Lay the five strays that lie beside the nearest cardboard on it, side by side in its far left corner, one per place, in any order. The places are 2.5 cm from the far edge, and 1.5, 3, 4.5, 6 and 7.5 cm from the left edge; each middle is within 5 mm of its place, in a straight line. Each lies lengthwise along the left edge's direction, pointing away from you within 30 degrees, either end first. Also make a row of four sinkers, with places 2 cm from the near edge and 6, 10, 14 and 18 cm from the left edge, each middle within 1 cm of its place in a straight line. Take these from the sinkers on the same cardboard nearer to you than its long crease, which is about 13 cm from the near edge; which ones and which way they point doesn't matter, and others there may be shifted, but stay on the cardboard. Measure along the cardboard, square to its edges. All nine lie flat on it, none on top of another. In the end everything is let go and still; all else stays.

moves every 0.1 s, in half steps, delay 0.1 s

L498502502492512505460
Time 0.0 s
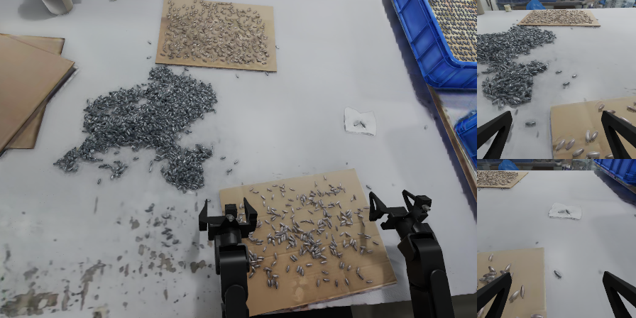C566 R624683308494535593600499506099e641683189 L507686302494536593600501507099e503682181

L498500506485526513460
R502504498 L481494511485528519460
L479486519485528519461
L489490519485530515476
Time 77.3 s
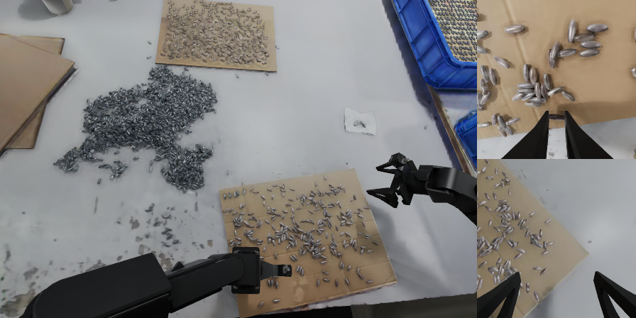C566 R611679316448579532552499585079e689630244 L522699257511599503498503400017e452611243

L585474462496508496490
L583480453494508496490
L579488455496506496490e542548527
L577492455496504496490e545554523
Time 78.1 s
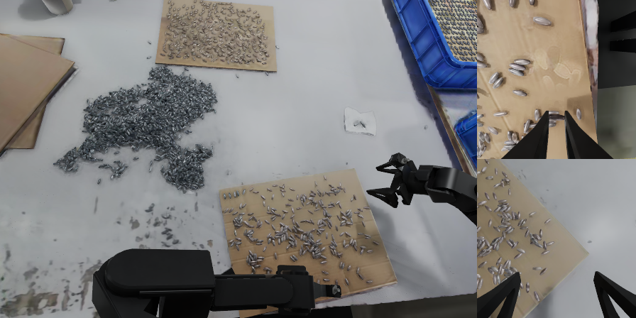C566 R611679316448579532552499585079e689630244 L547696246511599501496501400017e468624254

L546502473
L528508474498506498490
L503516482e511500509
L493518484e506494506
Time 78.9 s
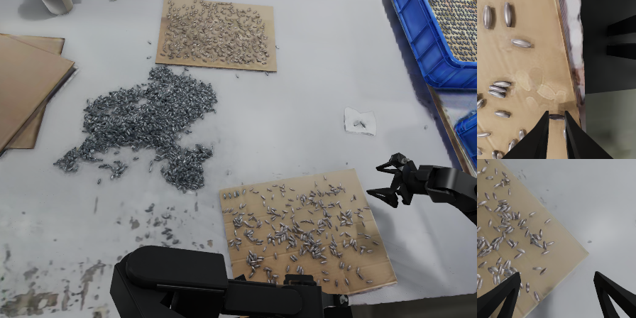C566 R611679316448579532552499585080e689630244 L552699241512599500495501400017e473629255

L494512496
L492514493
L495514490
L493512491
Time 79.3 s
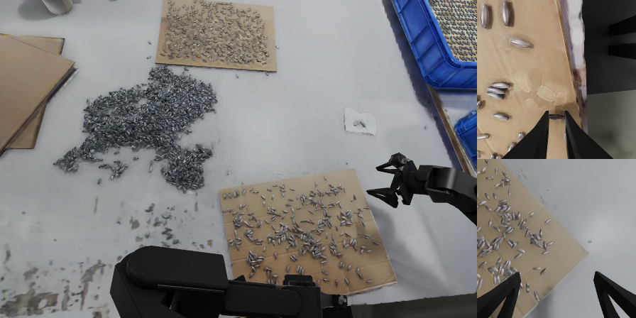C566 R611679316448579532552499585080e689630244 L552701241512599501495502400017e473629255

L494508494
L494506496
L494504496
L494504496e502492506
L494504496
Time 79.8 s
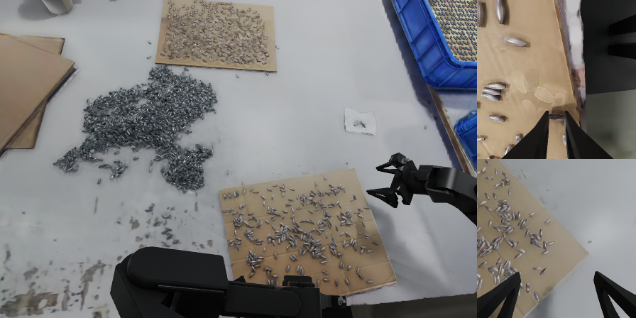C566 R611679316448579532552499585080e689630244 L552702240512599501495501400017e473630255

L496502498
L502498506
L502496506
L502498506
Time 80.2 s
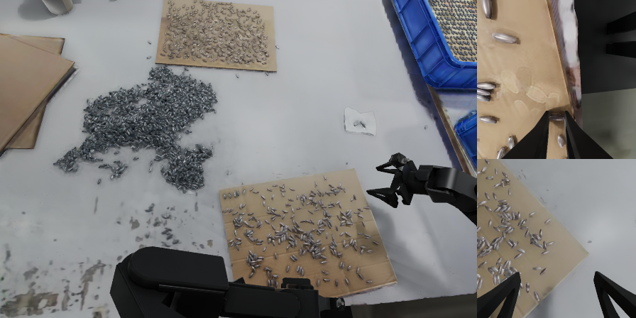C566 R611679316448579532552499585080e689630244 L551703239511599500495500400017e473630255

hold
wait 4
L500502500
L500504502500498498490
L500506502
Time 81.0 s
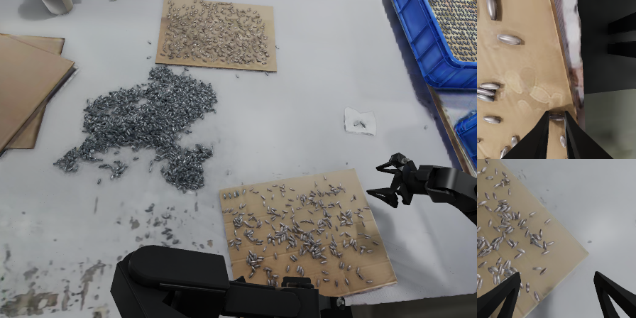C566 R611679316448579532552500585080e689630244 L552702240512599500494501400017e473629256

L498506500
L496504498500500500514
L496504498500500500514
L496504498500500502511
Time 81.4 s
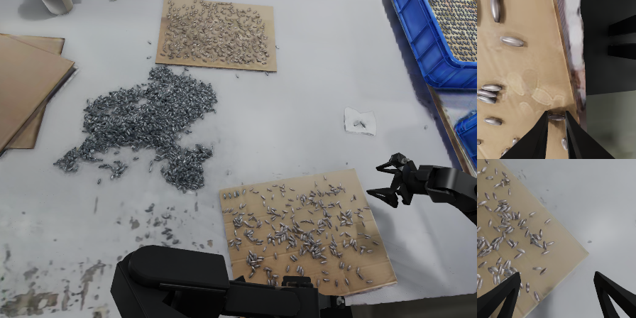C566 R611679316448579532552500585080e689630244 L552703240512599501495501400023e473629256

L496504496
L498502496
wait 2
L498494502
L498486506
L499476510
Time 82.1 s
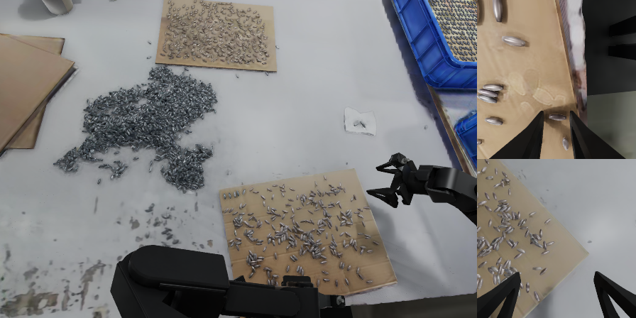C566 R611679316448579532552500585080e689630244 L552703240512599501495501400028e473629256

L501468514
L526460524502508496505
L550454529502514496505
L572456539504516496500
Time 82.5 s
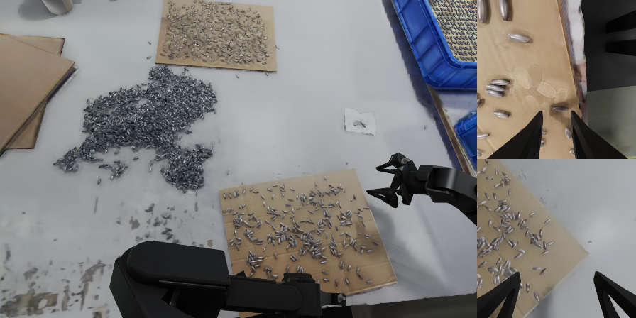C566 R611679316448579532552500585080e689630244 L552699242510599498492499400031e475626258

L577462543504514496500
L567472545502510498500
L540482533502506498500e542472531
L536488530504508498500e540472527
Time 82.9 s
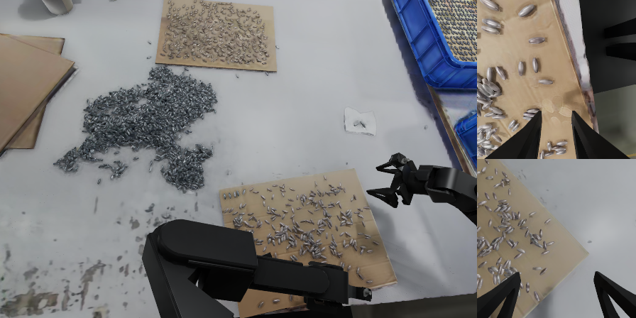C566 R611679316448579532552500585080e689630244 L565693247512599497482499402033e486623266

L532492524502510502500
L541494523502510500500
L525502512502506498500
L510510505
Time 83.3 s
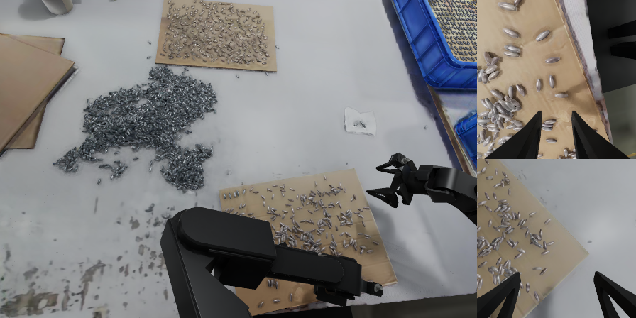C566 R611679316448579532552500585080e689630244 L571693250511599497475500403033e493620270

L502514496
L503514492e512502503
L505514490e512502503
L505512492
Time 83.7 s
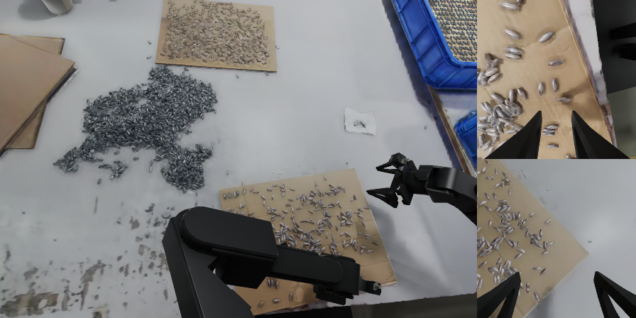C566 R611679316448579532552500585080e689630244 L571695250511599498476501403033e494620270

L506510496
L505512492
L505508490
L507504492
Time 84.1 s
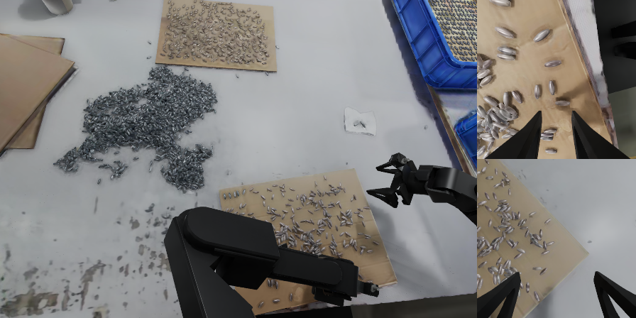C566 R611679316448579532552500585080e689630244 L571697250511599498476501403033e495621270

L508500497
L508500497
L506500496
L506500496
L506500496
L504500498
hold
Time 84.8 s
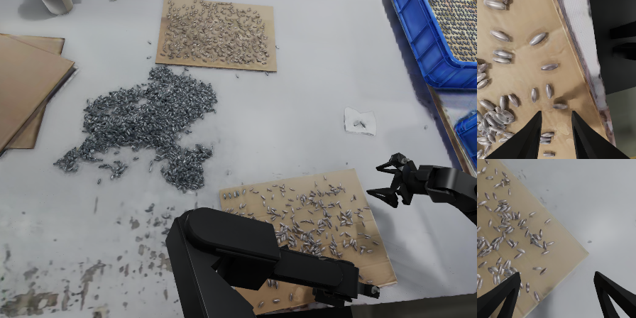C566 R611679316448579532552500585080e689630244 L572698249511599498475501403033e496622270

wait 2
L498506504
L496514504502498502500
L496518500
L499520490
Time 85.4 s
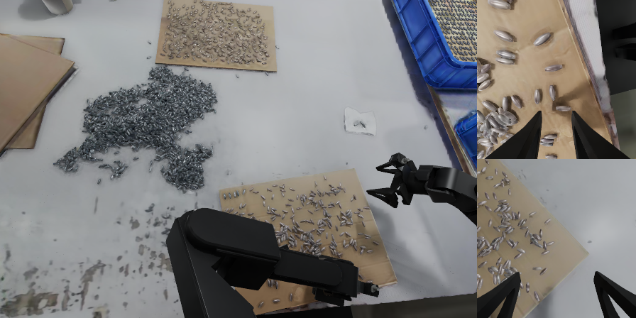C566 R611679316448579532552500585080e689630244 L572699250511599499476502403033e496623270

L499518488500500500500
L499518490
L497514490
L496510494e493516491
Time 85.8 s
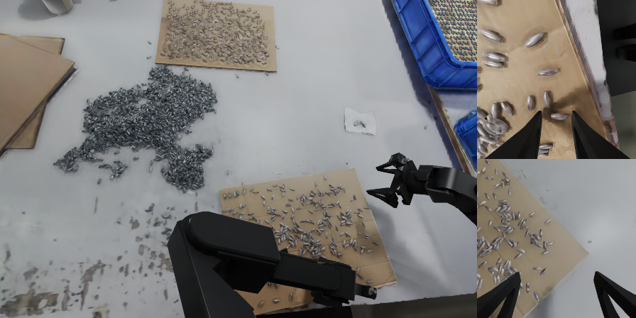C566 R611679316448579532552500585080e689630244 L572702249511599500476503403033e496625269

L498506498500500500476e493514491
L498508496498498498476
L498506504500496498486
L495506508500496500492
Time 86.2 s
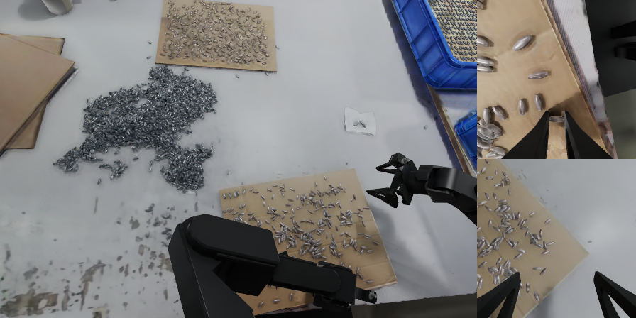C566 R611679316448579532552500585080e689630244 L572702247511599499474502403017e496627268

L497506508500496500493
L497506508500496500493
L495484518
L494462528
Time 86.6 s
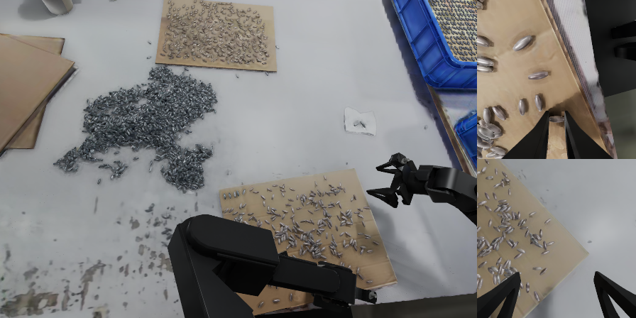C566 R611679316448579532552500585080e689630244 L572702247511599499474502403017e496626268

L479458513
L462462499
L450478473496502500490
L456486471
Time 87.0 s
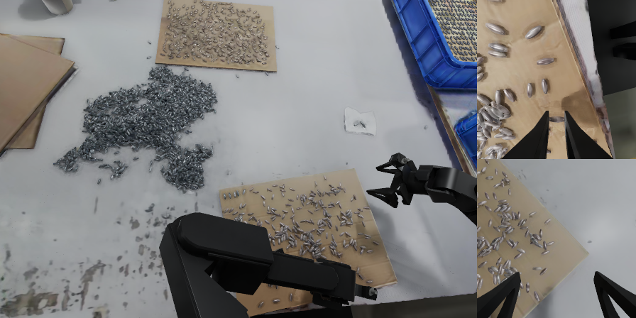C566 R611679316448579532552500585080e689630244 L569697247512599499476501403017e492624268

L469492484
L479504487
L485514489
L483516487
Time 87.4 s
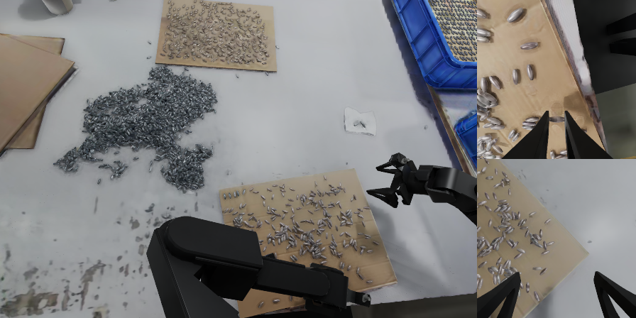C566 R611679316448579532552500585080e689630244 L565697245512599499475502403017e488623267

L485514487
L487512491
L486512493
L487514489
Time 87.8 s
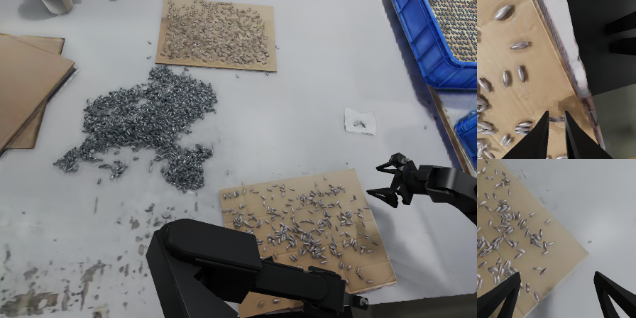C566 R611679316448579532552500585080e689630244 L564699243512599498474502403017e488625266

L485514491
L484512495
L484514497
L484512497e487512489
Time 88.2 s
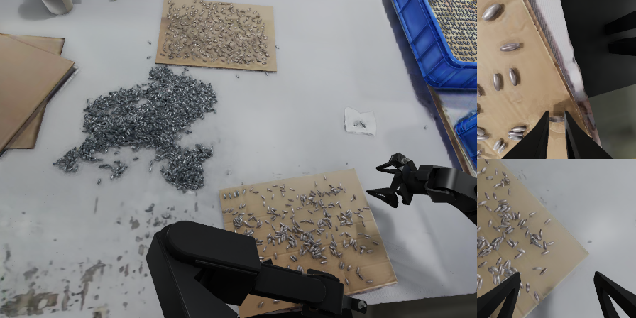C566 R611679316448579532552500585080e689630244 L564701242513599498474502403017e487626265

L486508497e487510489
L488502501
L491498507
L491498507
